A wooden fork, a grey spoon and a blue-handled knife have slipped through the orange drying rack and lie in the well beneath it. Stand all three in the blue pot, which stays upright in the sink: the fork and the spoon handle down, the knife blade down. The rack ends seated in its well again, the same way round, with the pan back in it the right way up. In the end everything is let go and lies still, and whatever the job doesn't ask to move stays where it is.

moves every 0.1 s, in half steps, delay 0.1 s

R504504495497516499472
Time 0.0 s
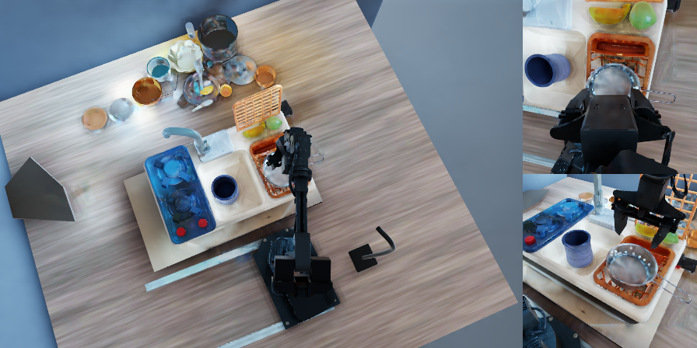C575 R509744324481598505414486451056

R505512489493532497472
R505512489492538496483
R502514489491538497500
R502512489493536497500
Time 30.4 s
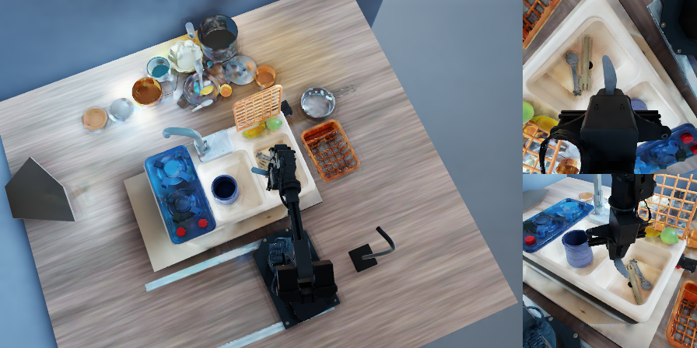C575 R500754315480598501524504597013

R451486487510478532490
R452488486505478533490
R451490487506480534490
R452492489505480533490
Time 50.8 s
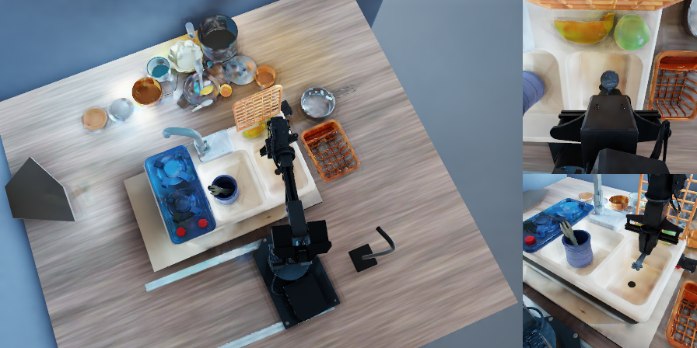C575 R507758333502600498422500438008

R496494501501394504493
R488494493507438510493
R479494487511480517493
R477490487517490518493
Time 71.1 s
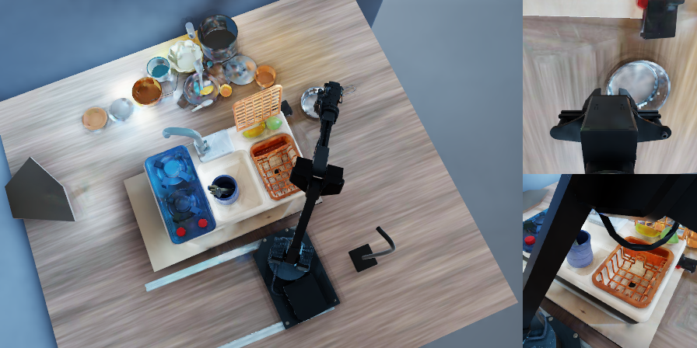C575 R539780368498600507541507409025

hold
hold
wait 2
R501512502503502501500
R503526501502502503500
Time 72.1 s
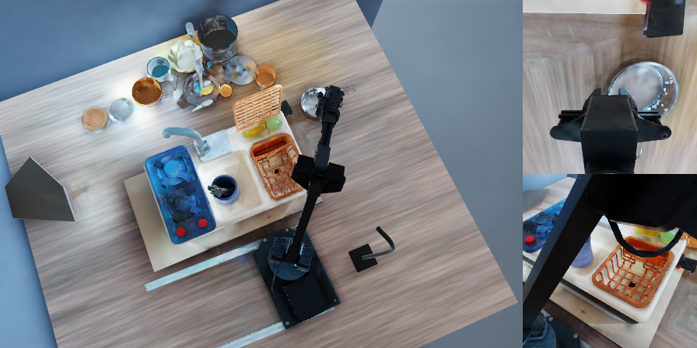C575 R540786368496600508539509408013

R498500501500500500487
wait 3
R501482504
R501466509
R502428506
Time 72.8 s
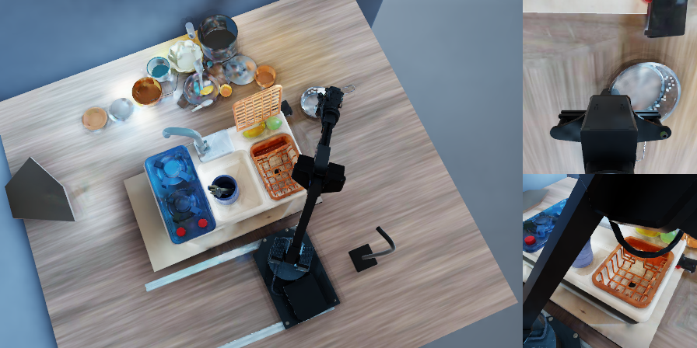C575 R540785367495600506539507408004

R503396501
R506390477506500498497
R509398453508502497497
R514416428
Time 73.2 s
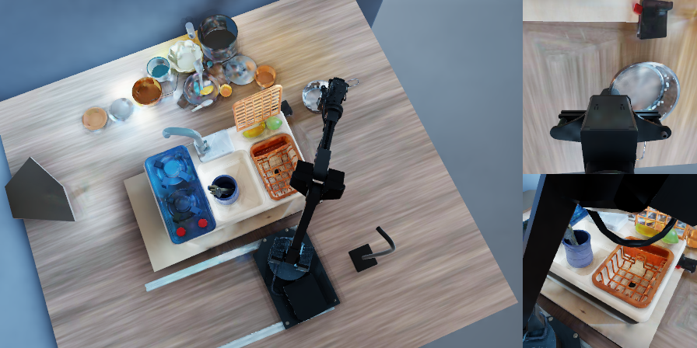C575 R540767364496600508539509408004

R517434411
R516444420
R512450432
R508458437
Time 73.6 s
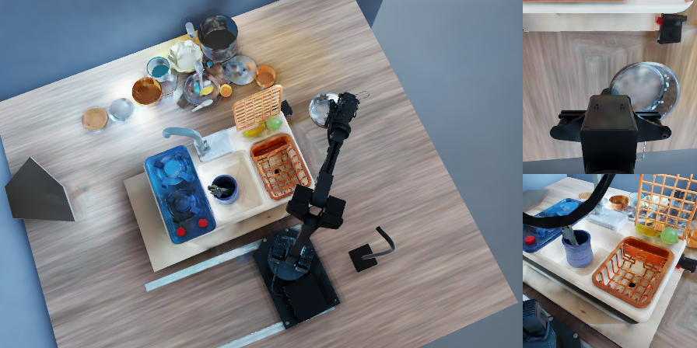C575 R543757348496600507539508408003

R496462437501500502497
R487462434501500504497
R484464436
R471470442501500504497
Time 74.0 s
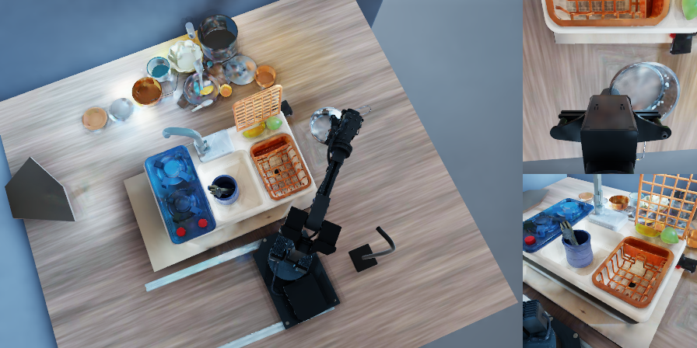C575 R541751335494600506539508408003

R456476445500502507497
R448480448500500507497
R468486471
R463490474501500504497
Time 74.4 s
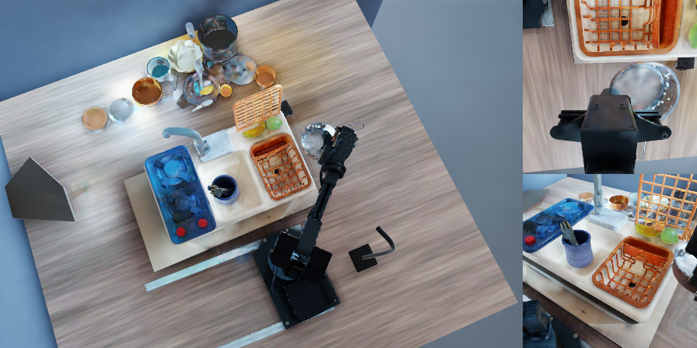C575 R535748325490599506538510408003

R447492464497502507497
R438490457497500509497
R439490459498500508497
R442494457498500508497
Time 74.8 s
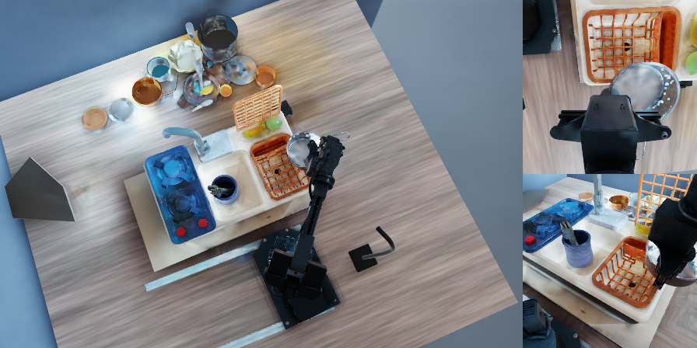C575 R524748318484599504536509407003

R447494464498498508497
R463496474
R477510484499500503497
R482520488
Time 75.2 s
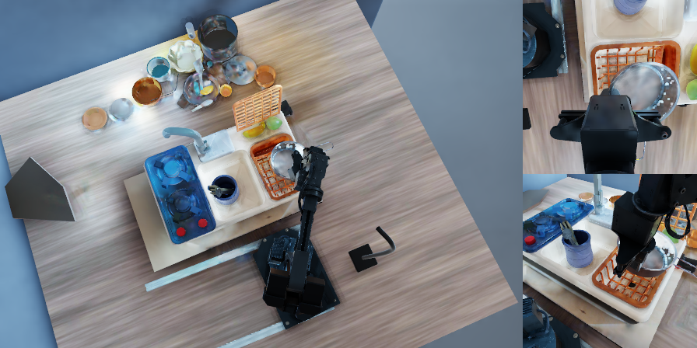C575 R516748312479598501536509407003

R484520491
R489514495502500503497
R491512497
R492510496
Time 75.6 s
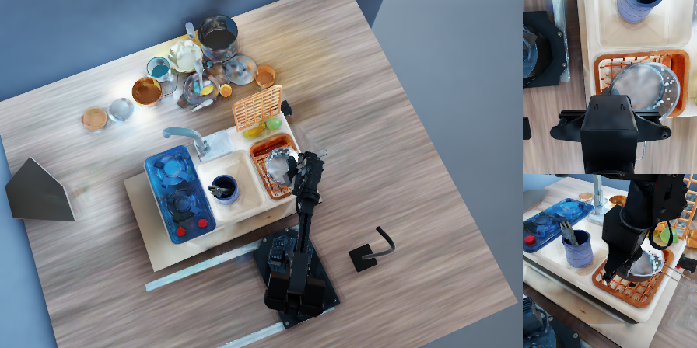C575 R514753311478597500536508407003

R492510496
R492510498
R492508498
R494504499
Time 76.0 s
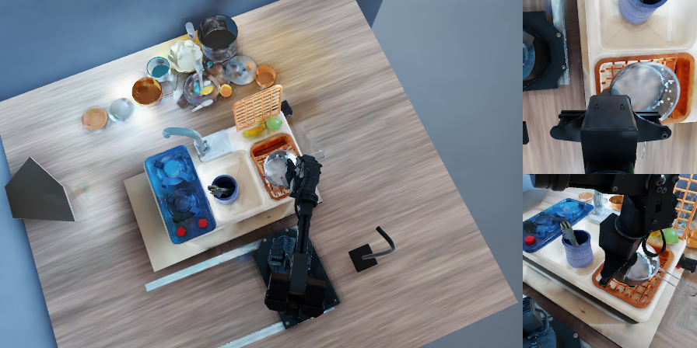C575 R513755310478597500536508407003

R496500501
R498498501
R498496501
R497496502
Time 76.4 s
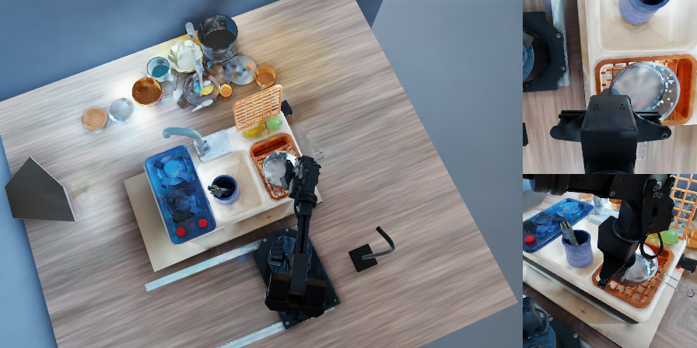C575 R513756310478597500537508407003

R498496501
hold
hold
hold
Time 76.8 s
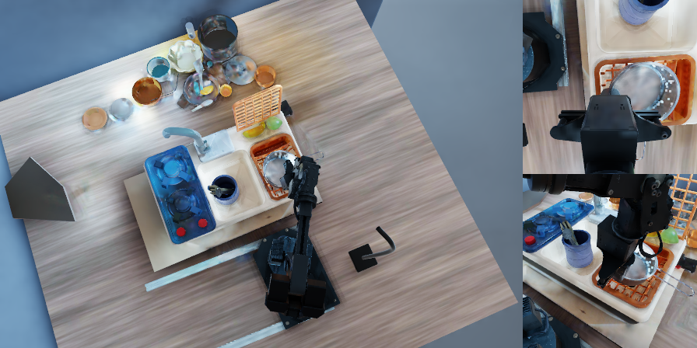C575 R512755310478597501536509407003

hold
R500508500503506501497
R503518501504510502497
R503522498501508502497
R503520498
R501518497
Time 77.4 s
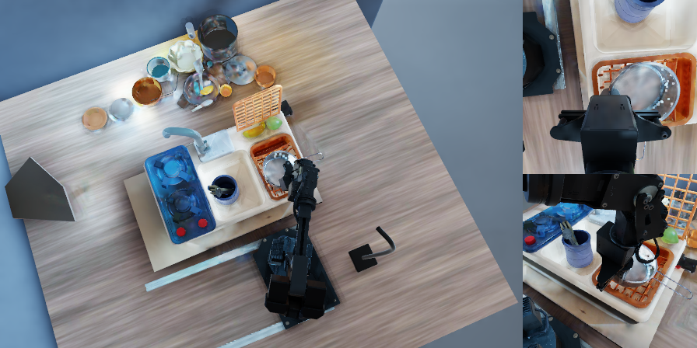C575 R512759310477597505533512406003

R499516498
R499510498498500501523
R501506497498500501523
R502504499498500501517
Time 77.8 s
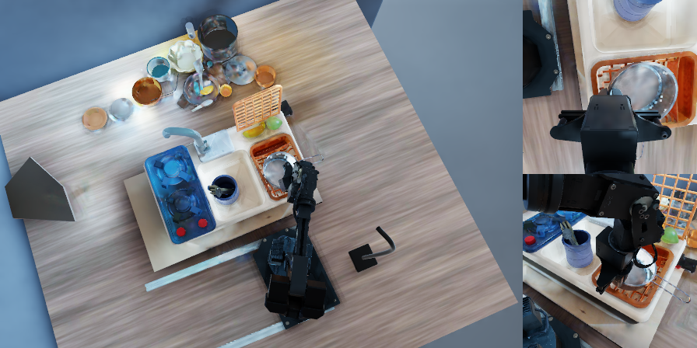C575 R512760310477597506532513406023

R501504497
R501504497
R501504497
hold
R512460499
R522420500
